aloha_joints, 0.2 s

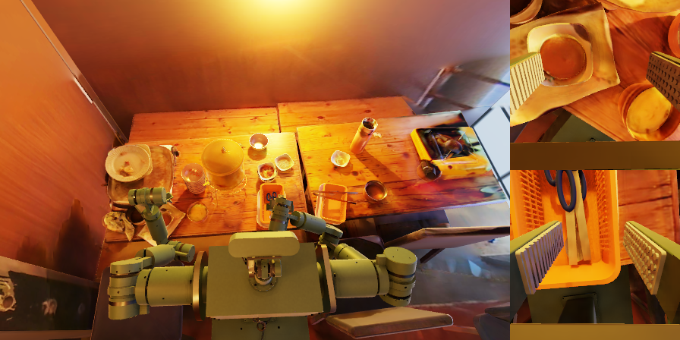R joints 137 -113 29 93 18 -128 -100, 366 -105 126, 30 -5 -95, -13 -99 2, 54. L joints -111 -101 100 -135 18 141 -38, 387 443 142, 27 2 -96, 63 -76 16, 85. Camera -119 22 1366, 49 -1 -87, -4 -100 -1
[-1.940, -1.771, 1.752, -2.350, 0.314, 2.467, -0.670, 1.00, 2.395, -1.967, 0.507, 1.618, 0.319, -2.233, -1.749, 0.63]

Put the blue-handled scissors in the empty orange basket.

[-1.940, -1.771, 1.752, -2.350, 0.314, 2.467, -0.670, 1.00, 2.404, -1.971, 0.493, 1.630, 0.368, -2.194, -1.835, 0.66]
